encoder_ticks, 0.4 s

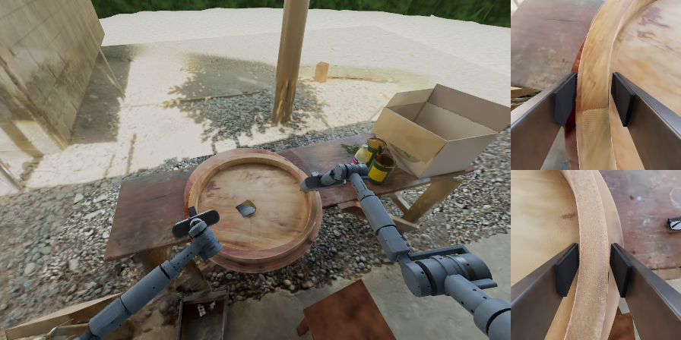R joints 155 -87 -102 -34 14 57 -6, 781 -256 118, 49 8 -87, 17 -99 0, 40. L joints -110 -96 134 -81 36 79 -75, 618 246 119, 58 28 -77, 45 -89 1, 43. Base. Camera 124 1 908, 70 0 -71, 0 -100 0
3814,1055,884,1660,2212,2701,1976,40,795,954,3571,1121,2463,2944,1200,43,0,0,2048

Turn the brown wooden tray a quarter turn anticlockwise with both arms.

3814,1053,896,1659,2207,2698,1967,74,795,956,3572,1118,2466,2940,1205,74,0,0,2048
